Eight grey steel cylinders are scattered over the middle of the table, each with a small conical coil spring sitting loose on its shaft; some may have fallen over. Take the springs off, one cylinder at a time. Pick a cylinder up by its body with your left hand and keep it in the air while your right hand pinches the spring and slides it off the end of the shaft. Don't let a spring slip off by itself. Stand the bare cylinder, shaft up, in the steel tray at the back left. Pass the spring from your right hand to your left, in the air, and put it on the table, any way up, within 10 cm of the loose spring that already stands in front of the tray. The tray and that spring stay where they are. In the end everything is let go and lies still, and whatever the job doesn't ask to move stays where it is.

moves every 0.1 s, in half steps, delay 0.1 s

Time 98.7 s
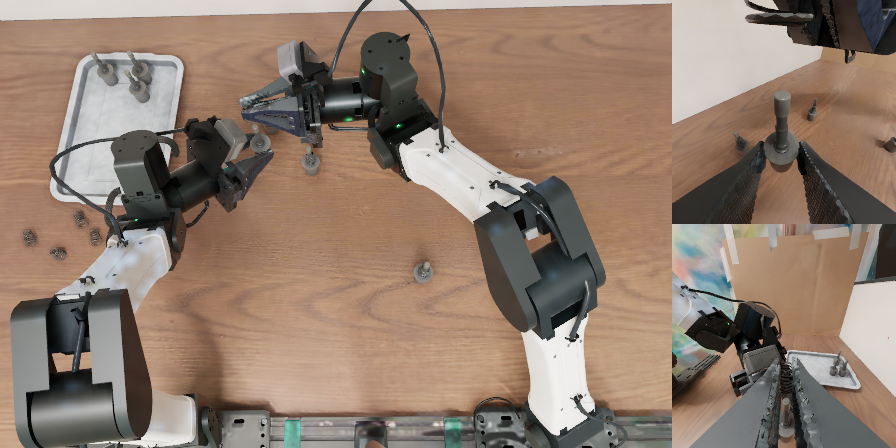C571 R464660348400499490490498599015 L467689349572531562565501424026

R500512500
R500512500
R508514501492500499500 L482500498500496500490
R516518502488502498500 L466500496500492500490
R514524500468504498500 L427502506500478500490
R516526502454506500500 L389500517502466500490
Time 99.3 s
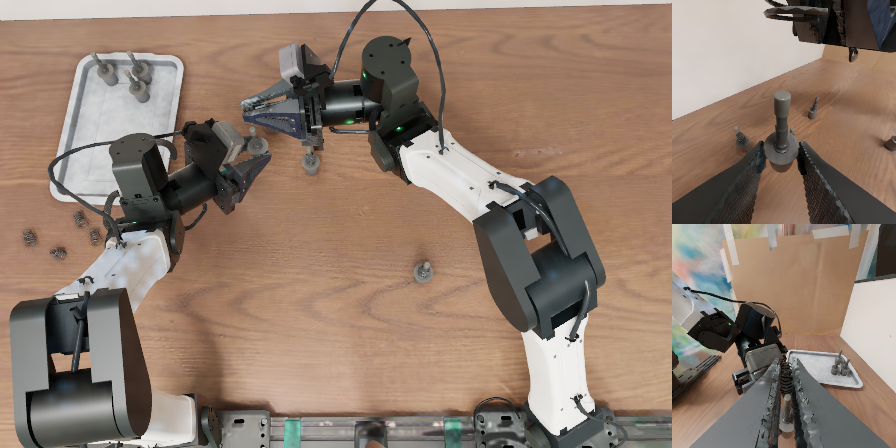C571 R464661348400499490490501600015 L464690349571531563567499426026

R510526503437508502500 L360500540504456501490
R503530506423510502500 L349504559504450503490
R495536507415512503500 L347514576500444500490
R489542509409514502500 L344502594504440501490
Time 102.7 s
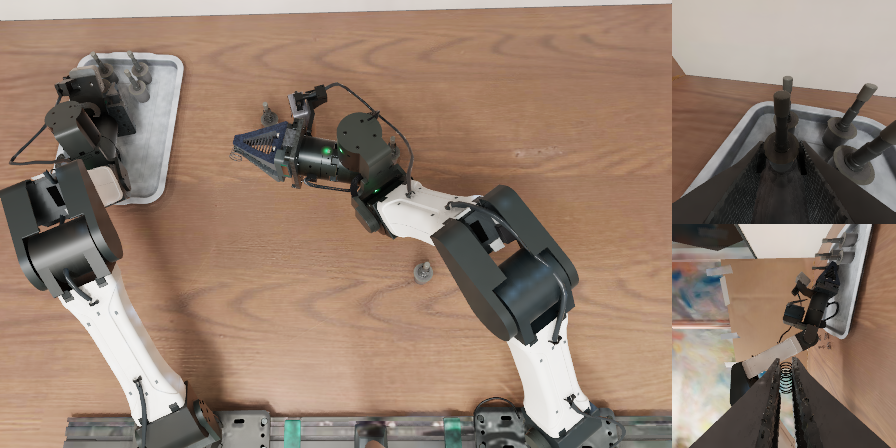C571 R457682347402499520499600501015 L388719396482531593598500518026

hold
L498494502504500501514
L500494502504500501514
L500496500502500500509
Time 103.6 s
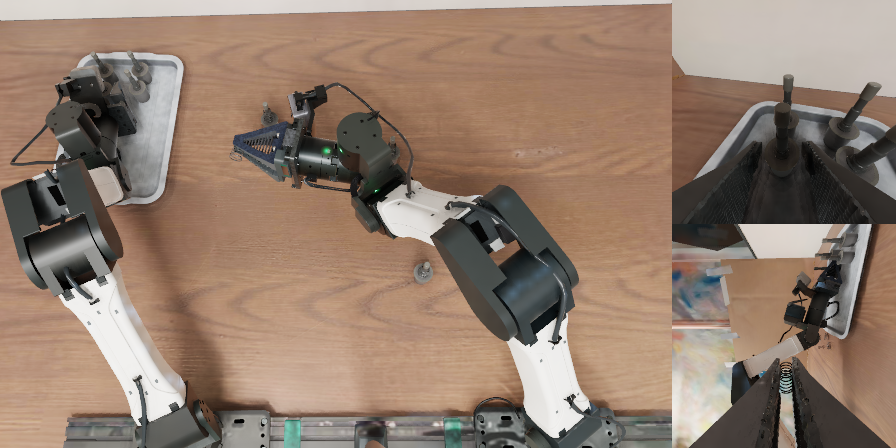C571 R457682347402499520499600501015 L388720395483533593598500518038

L521362436502506502500
L531348415501510504500
L555378390496516503500
L565410377489522505500
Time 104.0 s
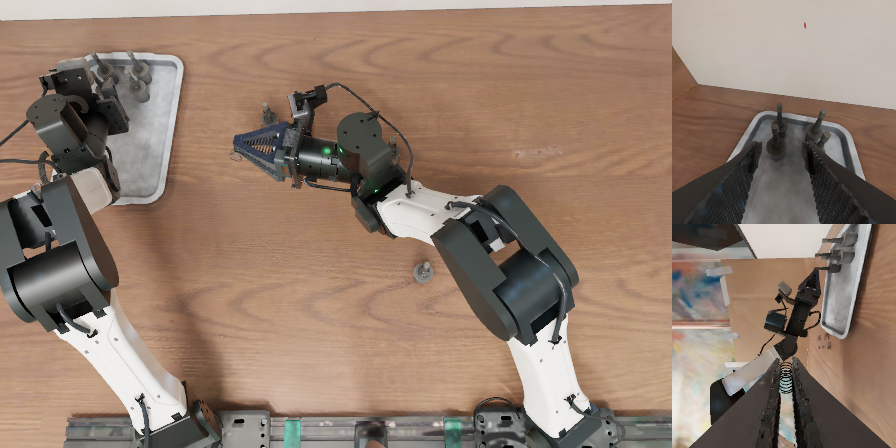C571 R457682347402499520499600501015 L394699384485534593599500516038

L572436368485526504500
L576442367485530506500
L582442368485532506500
L586442368487534506500
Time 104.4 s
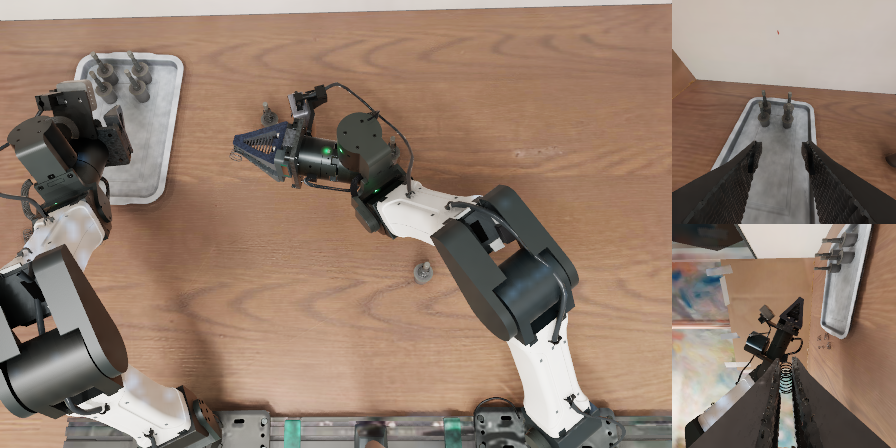C571 R457682347402499520499600501015 L404692365494544589600500507038

R490498503 L595448376487536506500
R479498505 L603454381487536506500
R448494511 L614466402487538506494
R427486517 L621476421487538506494
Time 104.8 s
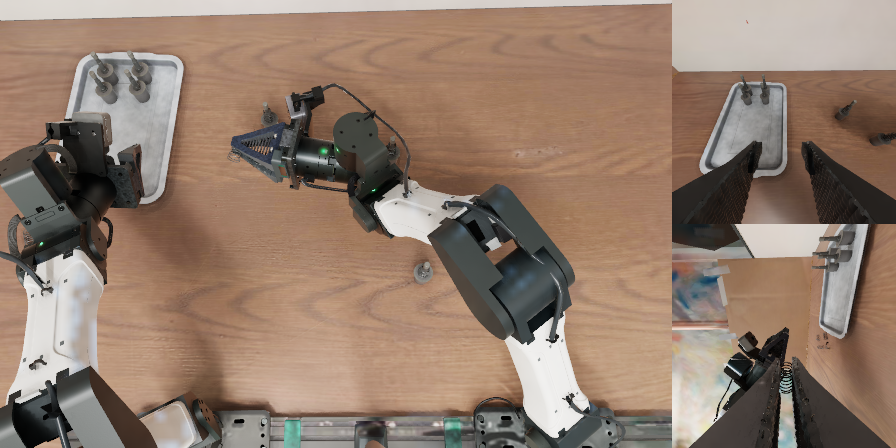C571 R454683347402501519500600499015 L420682343508555583600500491036

R423482518505502505500 L617494457489532505495
R433484517505504505500 L599506481492526503500
R455486518504504503500 L563516494492514501500
R472488516502504502500 L537516497492506501500
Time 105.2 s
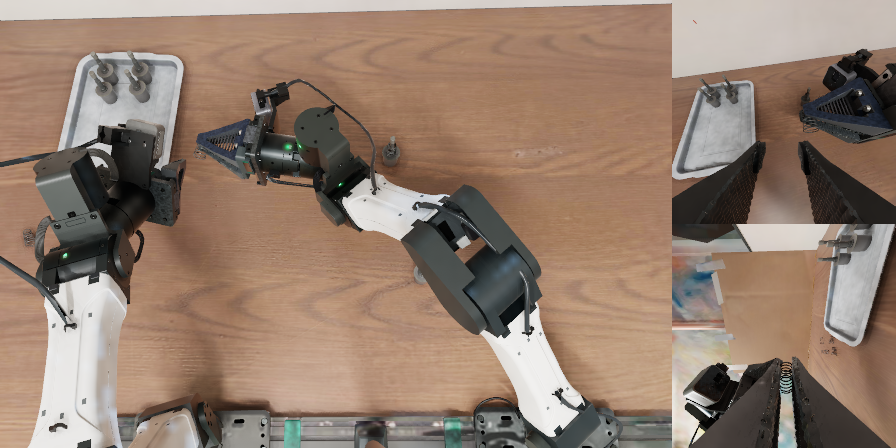C571 R443683348402500518500600500015 L436680340520559578597501474031

R486484514504504503500 L515514496
R493486509504504503500 L507512495
R495488505 L501508494
R497490504 L501508494
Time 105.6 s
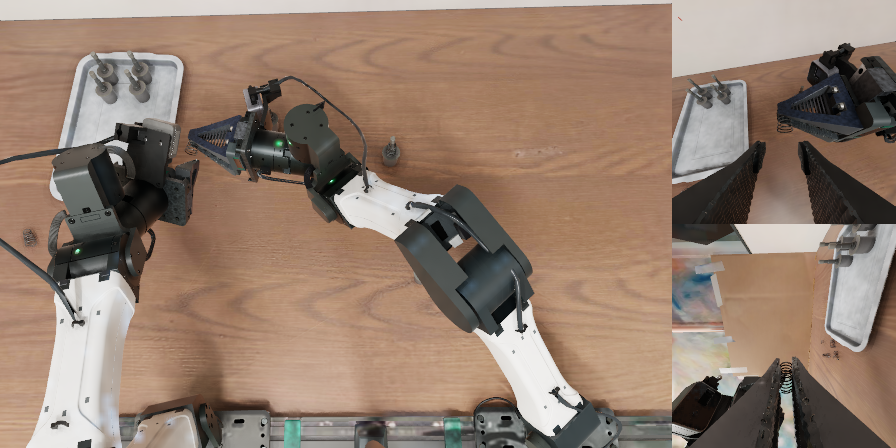C571 R441682350402500519500600500015 L439681340521560577596501473031

R497490504 L503508494
R497490504 L503508494
R497490504 L503506494
R498492502 L501504496
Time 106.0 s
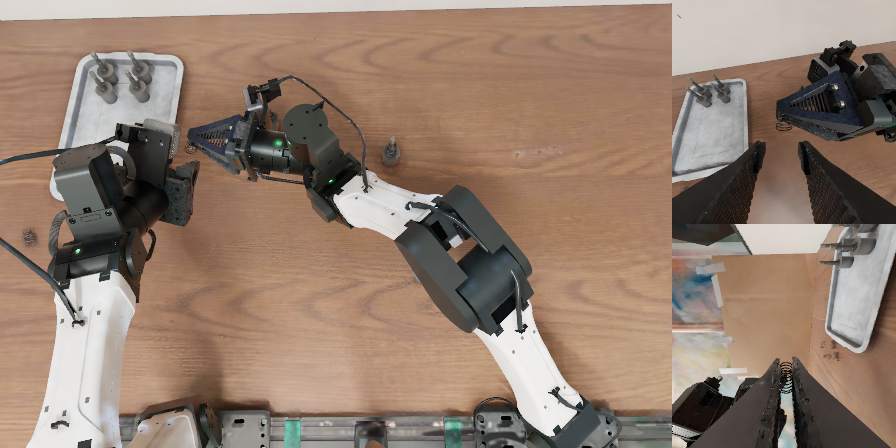C571 R440682350402499520499600501015 L440681339521561577596501473031

R498496502 L501502496
hold
hold
hold
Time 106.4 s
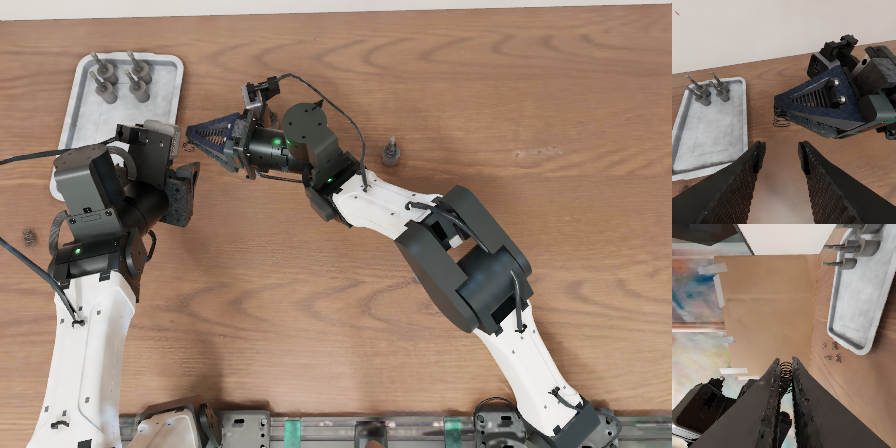C571 R440681350402499520499600501015 L440682339521561576596501473031

hold
L503502504
L504502513
L506502527
L506500543
L504490545
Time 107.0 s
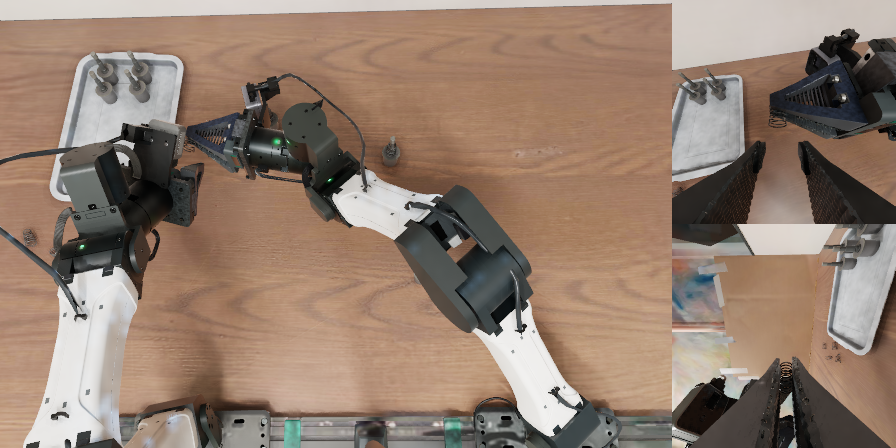C571 R440681350402499520499600501015 L441684340522563575596499472031

L503480541508498501500
L498480528508498501500
L497482520506498501500
L496484516506498501500
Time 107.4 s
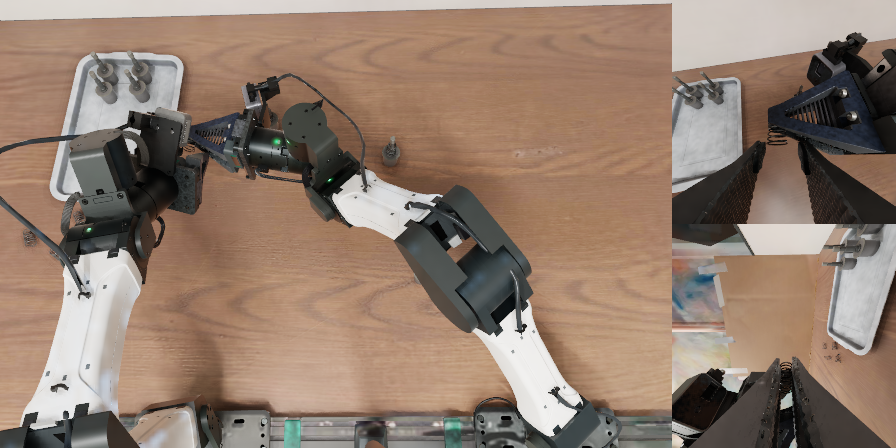C571 R440681350402499520499600501015 L442684344522563575596499473031

L498482516506498501500
L498484516506498503495
L498484516506498503495
L496486512504500501490
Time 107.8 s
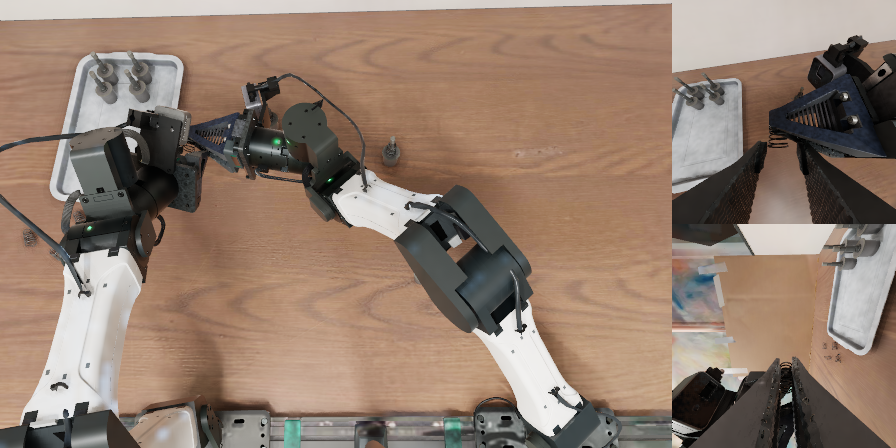C571 R440681350402499520499600501015 L442683345521562576596500473027

L497492506502500500490
L499496504502500500490
L502496502502502498490
L502496500502502498491
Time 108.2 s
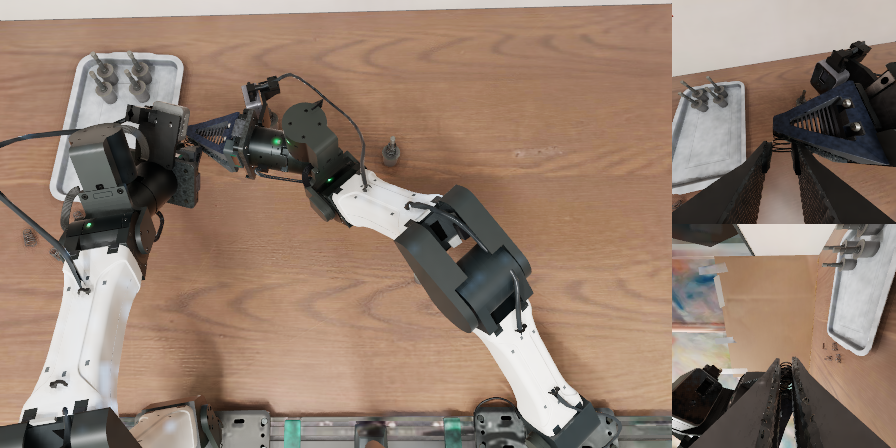C571 R440681351402499520499600501015 L441683346520562576597501474018

L502496500502502498491
R500502498500500500517 L502496500500502498495
R500500498500500500517 L504496501500502498495
R500502498500498500510 L504498501500502500495
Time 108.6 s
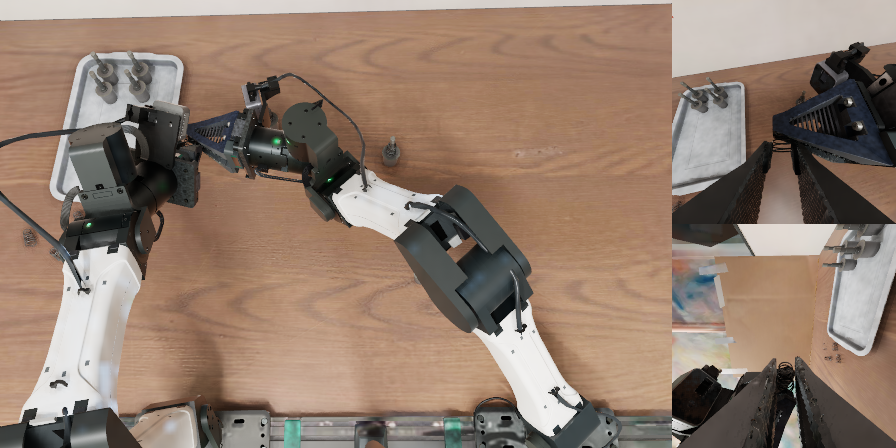C571 R440681351402499520499600501026 L441682346520561576596501473017

L502504498500500500505
L494504485498498500500
L488508470496494499500
R516500498 L459516442494488499500
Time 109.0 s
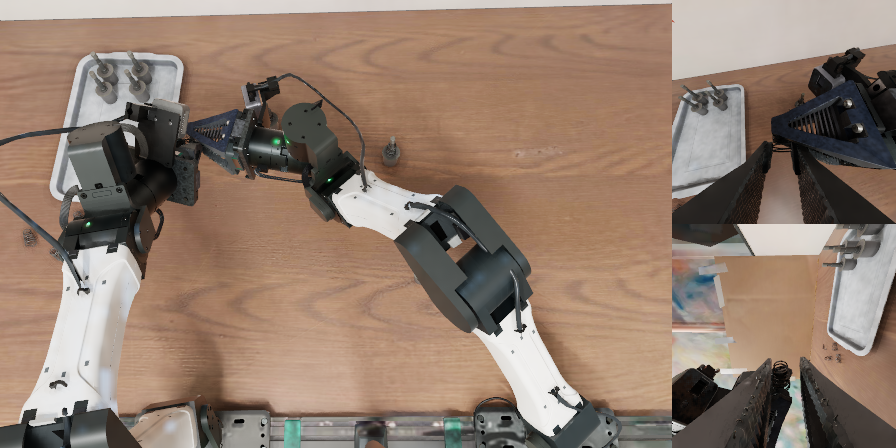C571 R440681351402499520499600501031 L442681347521561577596501473017

R531500496504500501500 L429526416492480501500
R574502492521500497500 L396538405488474500500
R610496490537500493500 L383548410488474502500
R635472498560500492500 L374556419486476502500
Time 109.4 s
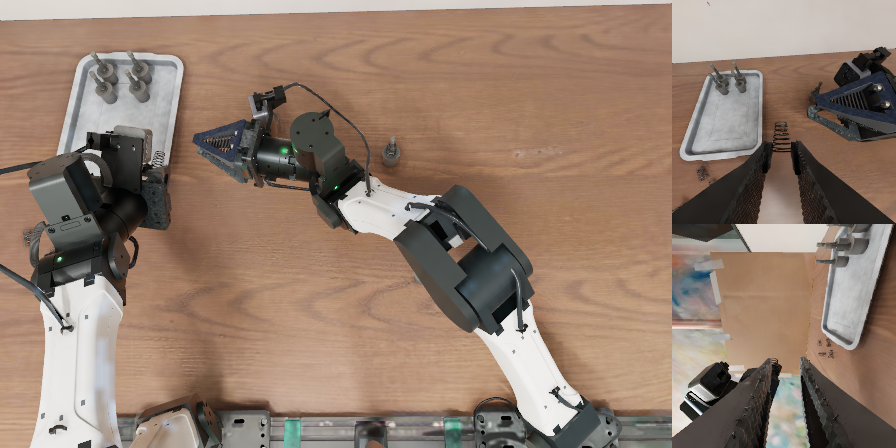C571 R445687348402501519501600504031 L427683336511562577599499487017

R639444500577498494500 L375560425486478502500
R630440493588494494500 L376560433486482500500
R621452486590490490500 L377568437484482498500
R615464483588490488500 L376566443486482498500
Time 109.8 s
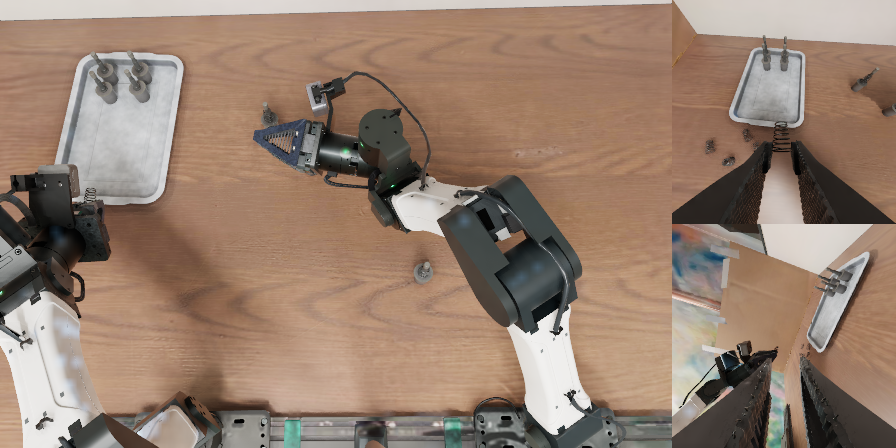C571 R469685351402499520507591540031 L400692324495568573600498508017

R611466483590490488500 L371552451490482503500
R607464482592490488500 L367548456491482505500
R605464482593488486500 L366550460491480505500
R605464482593488486500 L379560466491482505500
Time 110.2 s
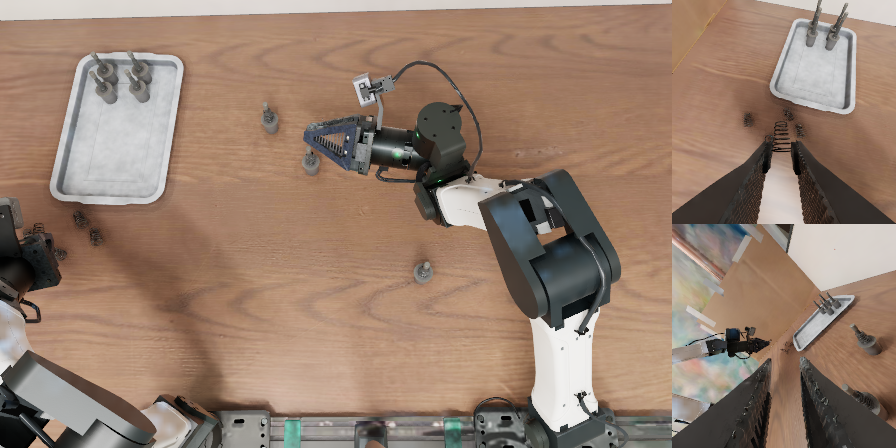C571 R484684352401498517510571570031 L379700317487572568598498521017

R604466480593488486500 L391570469492482503500
R598468479588490488500 L430582481492486501500
R592472478586490487500 L459590490490488501500
R576472478574490490500 L486584496490490499500
